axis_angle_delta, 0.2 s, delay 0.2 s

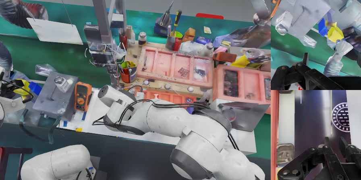R 313 60 57, -5 -52 -85, -100 6 2, 22. L 244 600 424, 38 26 -89, -57 82 0, 87. Camera -12 38 1136, 42 6 -90, 15 -99 0

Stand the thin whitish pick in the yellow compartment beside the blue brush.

right position: -0.3 1.0 -0.8; rotation: -0.93 -0.13 -0.35 2.7
left position: 0.0 0.0 0.0; gripper: 8.7
